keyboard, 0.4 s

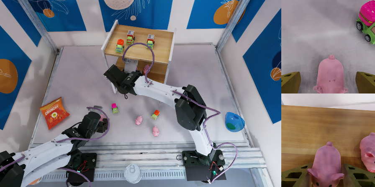R -43 662 513, 19 49 85, 98 -4 -19, 32. L -234 825 315, 10 72 68, 99 1 -15, 63. Camera 850, -1 87 50, 100 1 0

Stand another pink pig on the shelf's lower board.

R> d2 f1 w11 x6 L> f4 w2
